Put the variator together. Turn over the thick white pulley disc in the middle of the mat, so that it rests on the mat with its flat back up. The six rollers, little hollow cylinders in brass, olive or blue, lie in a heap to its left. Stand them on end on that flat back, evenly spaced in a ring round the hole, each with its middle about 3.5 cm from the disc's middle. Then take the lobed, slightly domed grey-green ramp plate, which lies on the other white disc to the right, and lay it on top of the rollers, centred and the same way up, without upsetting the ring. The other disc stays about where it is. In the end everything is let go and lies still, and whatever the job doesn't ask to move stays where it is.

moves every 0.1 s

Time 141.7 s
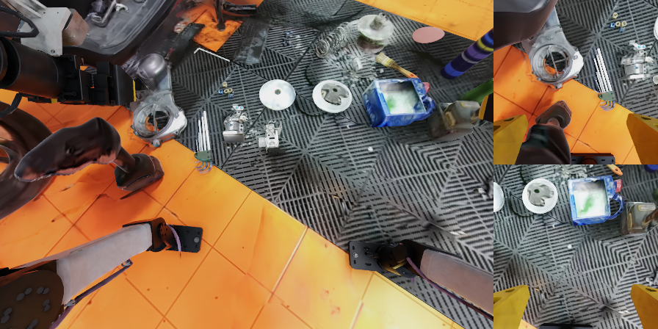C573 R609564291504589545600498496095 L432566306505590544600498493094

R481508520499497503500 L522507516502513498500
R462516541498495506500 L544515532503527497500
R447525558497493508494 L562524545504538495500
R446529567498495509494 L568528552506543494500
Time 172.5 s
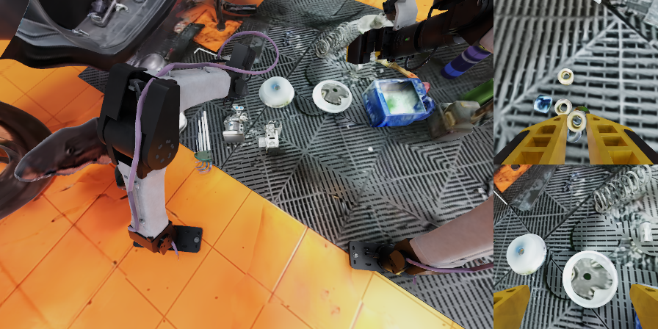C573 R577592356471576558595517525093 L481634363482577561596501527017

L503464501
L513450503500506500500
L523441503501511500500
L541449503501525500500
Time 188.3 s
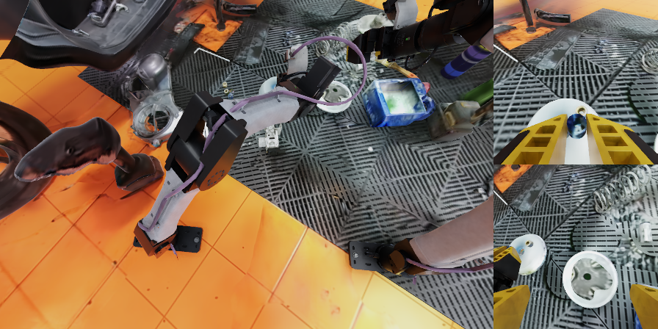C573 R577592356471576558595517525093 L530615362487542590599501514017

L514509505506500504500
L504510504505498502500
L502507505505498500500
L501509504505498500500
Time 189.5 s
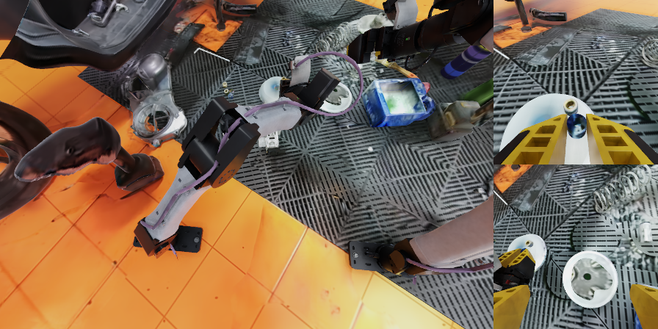C573 R577592356471576558595517525093 L533622363486538592599503514017

hold
hold
hold
hold
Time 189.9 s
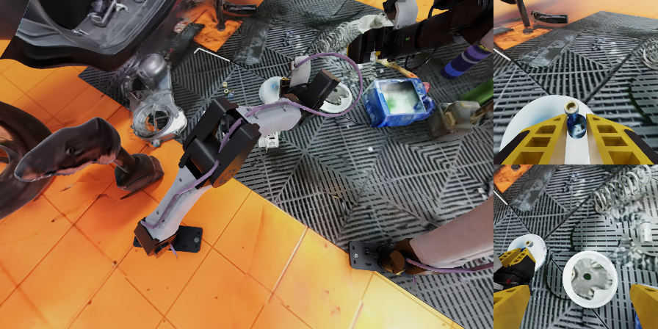C573 R577592356471576558595517525093 L532622363485536592599503515017

hold
L501502499
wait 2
L501506498
L501511497
L500510497
L500507498
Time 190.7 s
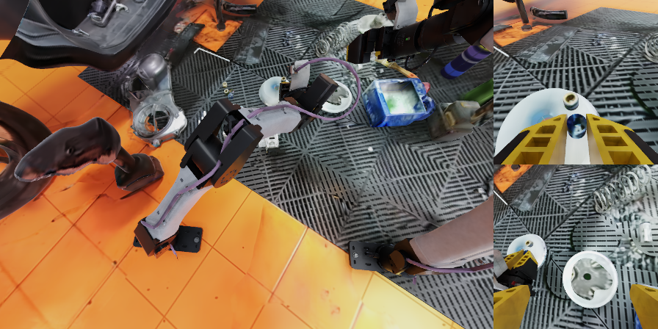C573 R577592356471576558595517525093 L532625362485537592599504514017

L500501500500499499514
L501497501501499498511
L501497501500499498507
L501497501
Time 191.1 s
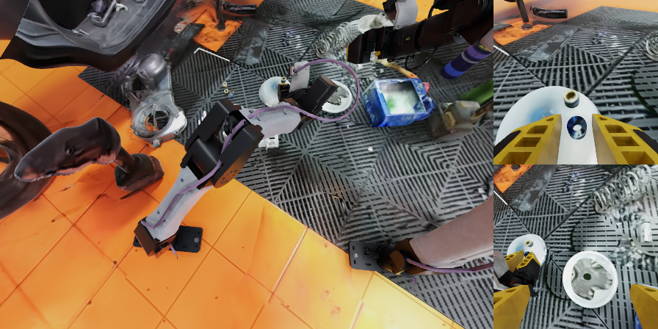C573 R577592356471576558595517525093 L532625362485537592599504514028

L501498501
L501498501
L501498501
hold
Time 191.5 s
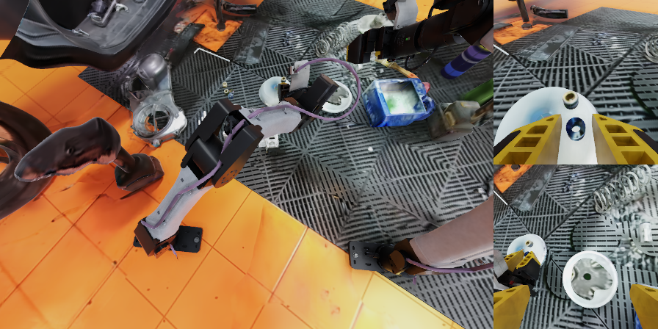C573 R577592356471576558595517525093 L533625362485537592599503515028

L501483495
L501468490
L502452486
L503433485
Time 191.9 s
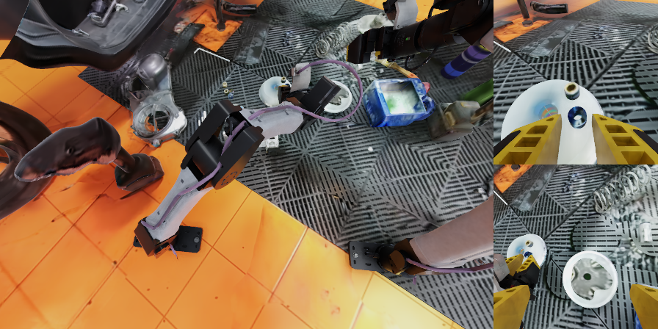C573 R577592356471576558595517525093 L533625359484540590599507514028

L485425489496502496500
L465428494489503494500
L443452497479506494500
L426481500472507496500
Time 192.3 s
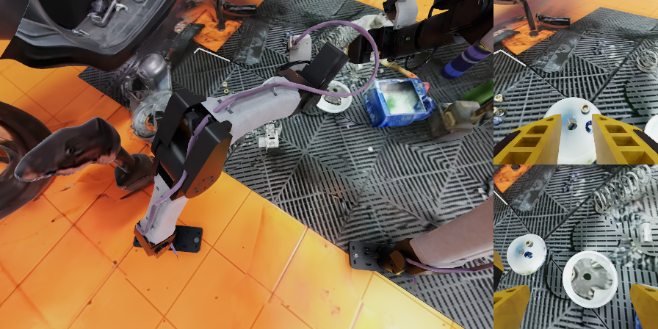C573 R577592356471576558595517525093 L528606357488546588599503511028

L423514498468509497506
L430535493466511498506
L442544488469513497507
L450541487473514496500
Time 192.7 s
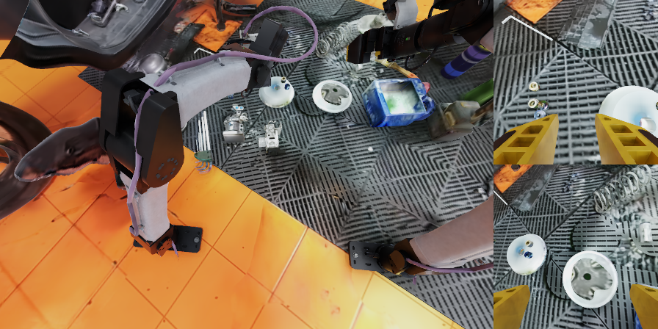C573 R577592356471576558595517525093 L497616361490574567599505510035

L455537488481513495500
L458533491487511495500
L470524495494510495500
L480514501500508494500
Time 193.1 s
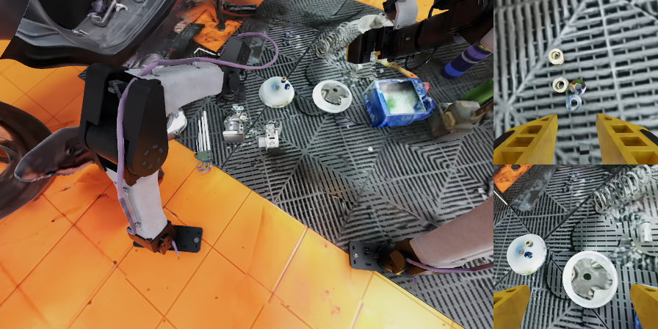C573 R577592356471576558595517525093 L482632357492585552600506504036

L495499505504507494500
L504490505505507495500
L508484505505506495500
L506485503505505496500
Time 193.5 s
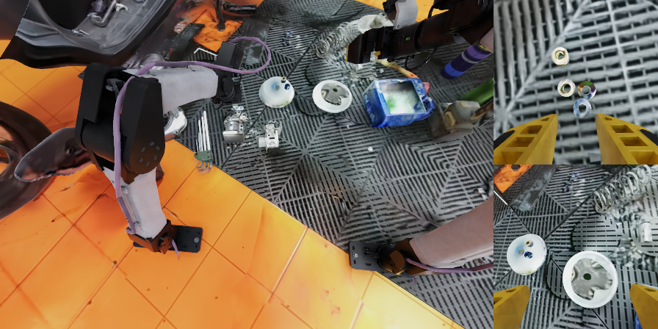C573 R577592356471576558595517525093 L480635358496585552600504501036

L504486501504504497500
L503486501503503497500
L503486501503502497500
L502488502503501498500
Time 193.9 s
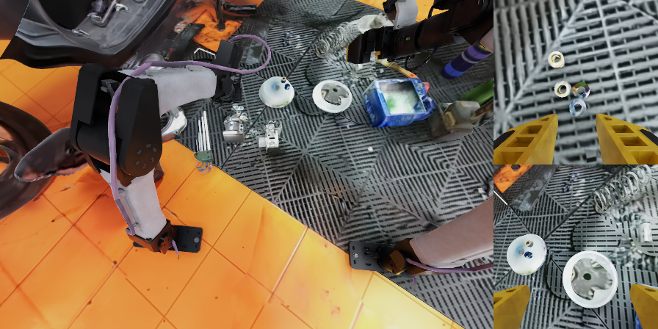C573 R577592356471576558595517525093 L481632358499584554600502499036

L501493501
hold
L499504498
L499504498
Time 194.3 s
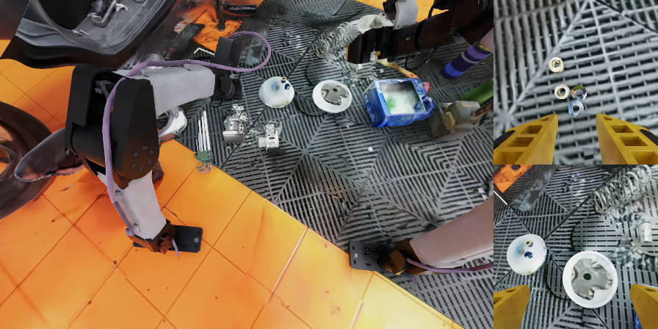C573 R577592356471576558595517525093 L481631358500583556600501498036

L499503499
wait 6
L499510503
L499519506
L500522507
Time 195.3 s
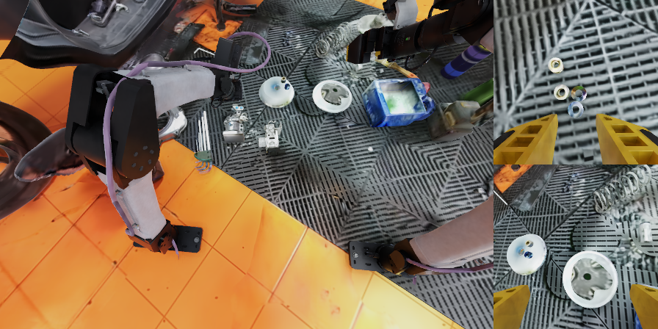C573 R577592356471576558595517525093 L481631359500583556600501498036

L500526506
L500520504
L500513503
L500509503
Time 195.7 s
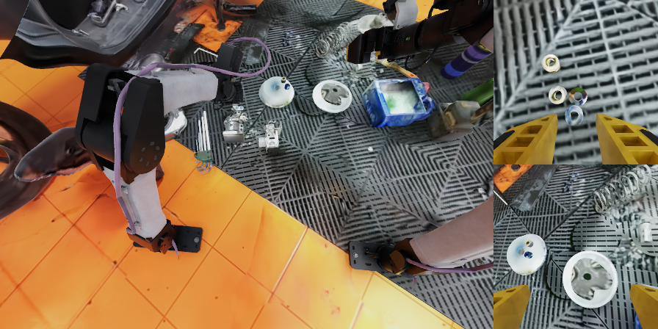C573 R577592356471576558595517525093 L481635360500583556600501498036

L500509502
L499509501
L499510501
L499509501
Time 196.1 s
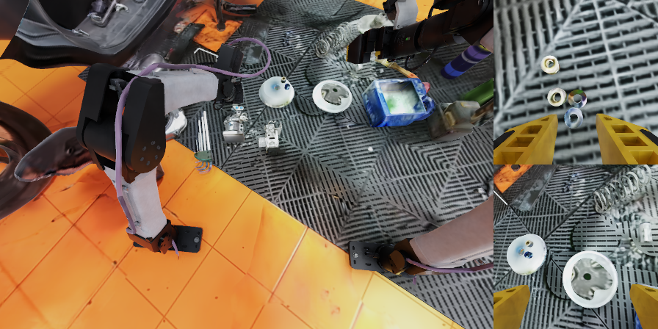C573 R577592356471576558595517525093 L481636360500583556600501498036

L499507500
L500502500
hold
hold
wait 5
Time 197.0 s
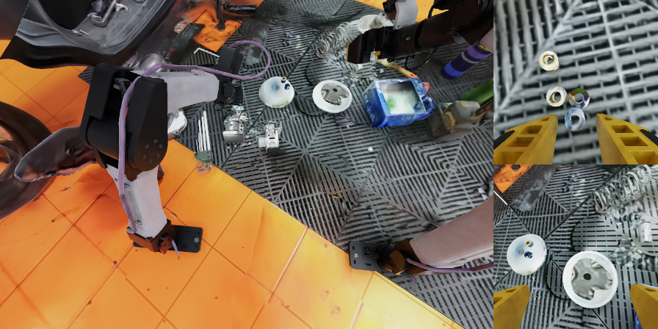C573 R577592356471576558595517525093 L481638360500583555600501498036

L500499501500501500476
L500499501500501500476
L500499501500500500486
L500499501500500499495
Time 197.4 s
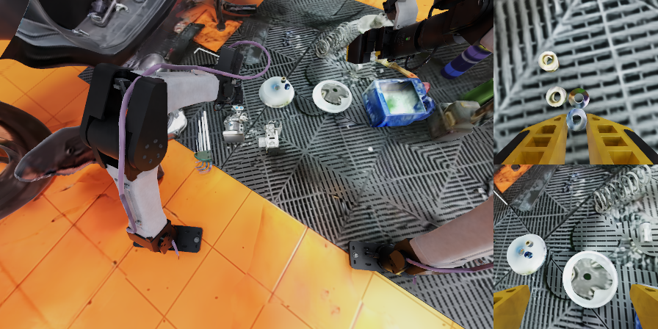C573 R577592356471576558595517525093 L481638360500583555600502498017

L500499501500500499495
L501499501500500499495
L502480501500500500505
L503462501
